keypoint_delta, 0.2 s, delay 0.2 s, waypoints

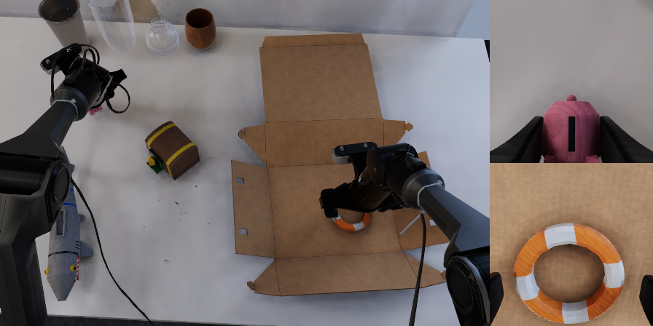R 232 824 305, -1 100 4, 99 0 14, 99. L -324 805 546, -31 86 39, 79 1 61, 39. Camera 857, 2 90 44, 100 -2 0

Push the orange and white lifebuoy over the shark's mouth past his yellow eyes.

R499517499502499502493500503 L500501500493499494508500505
